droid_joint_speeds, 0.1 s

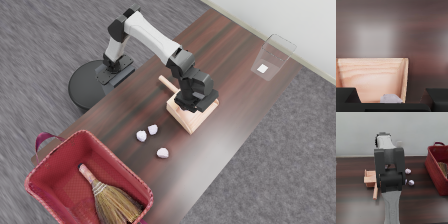R joints 5 115 101 -58 2 5, 420 32 104, 32 0 -95, -1 -100 0, 32. Camera 676 -361 959, -30 34 -89, 74 67 1

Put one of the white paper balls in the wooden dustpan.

[0.30, 0.20, 0.20, -0.06, 0.09, 0.26, 0.64]
